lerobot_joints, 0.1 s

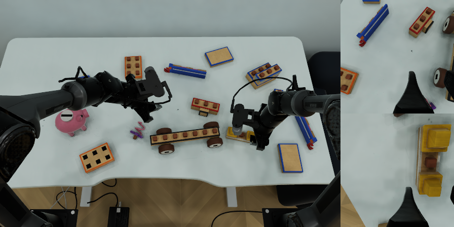R joints 5 113 -45 4 27 -76, 276 -272 57, -1 0 -100, 97 -23 -1, 54. L joints -28 108 -58 -55 20 87, 346 47 160, 30 -53 -80, -91 -40 -8, 44. Camera -3 6 854, 40 -1 -92, 0 -100 1
{"right_j1.pos": 4.8, "right_j2.pos": 112.5, "right_j3.pos": -44.9, "right_j4.pos": 4.3, "right_j5.pos": 27.5, "right_j6.pos": -76.2, "right_grip.pos": 54, "left_j1.pos": -27.7, "left_j2.pos": 108.5, "left_j3.pos": -57.9, "left_j4.pos": -54.8, "left_j5.pos": 20.4, "left_j6.pos": 87.4, "left_grip.pos": 44}

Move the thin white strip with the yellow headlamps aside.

{"right_j1.pos": 5.2, "right_j2.pos": 112.4, "right_j3.pos": -45.2, "right_j4.pos": 4.3, "right_j5.pos": 27.8, "right_j6.pos": -76.0, "right_grip.pos": 53, "left_j1.pos": -27.7, "left_j2.pos": 108.5, "left_j3.pos": -57.9, "left_j4.pos": -54.8, "left_j5.pos": 20.4, "left_j6.pos": 87.4, "left_grip.pos": 44}
